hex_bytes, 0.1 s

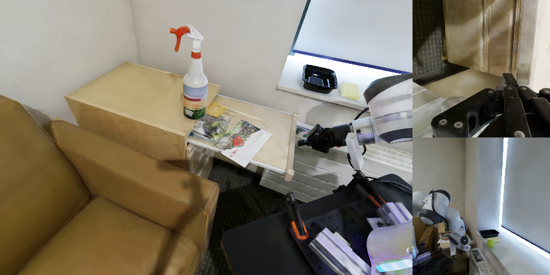R 411 530 550, -74 61 28, -57 -79 22, 0. Camera 482, 5 69 72, 100 -7 0

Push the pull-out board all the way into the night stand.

80485C8797C9803807FFF
